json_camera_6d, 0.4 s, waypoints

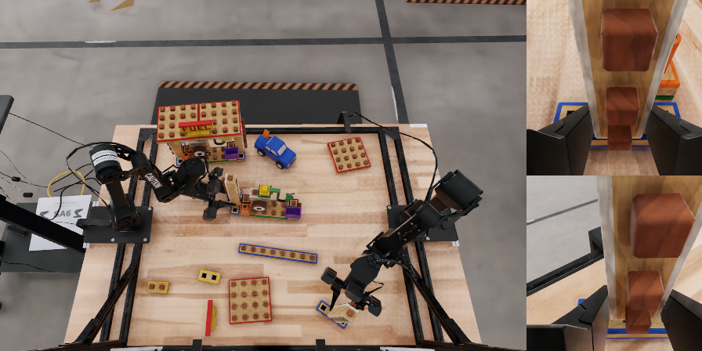R 214 389 910, -48 86 17, -83 -51 25, 31. L -104 82 1084, 87 27 41, -8 91 -42, 31. Camera 1050, -1 -42 -91
{"right": {"position": [0.214, 0.389, 0.910], "rotation": [-0.298, 0.018, -0.954, -0.826, -0.506, 0.248], "gripper": 0.031}, "left": {"position": [-0.104, 0.082, 1.084], "rotation": [0.482, -0.329, -0.812, -0.082, 0.906, -0.416], "gripper": 0.031}}

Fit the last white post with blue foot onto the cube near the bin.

{"right": {"position": [0.214, 0.394, 0.921], "rotation": [-0.295, 0.020, -0.955, -0.830, -0.501, 0.246], "gripper": 0.017}, "left": {"position": [-0.104, 0.082, 1.084], "rotation": [0.482, -0.330, -0.812, -0.083, 0.905, -0.417], "gripper": 0.017}}
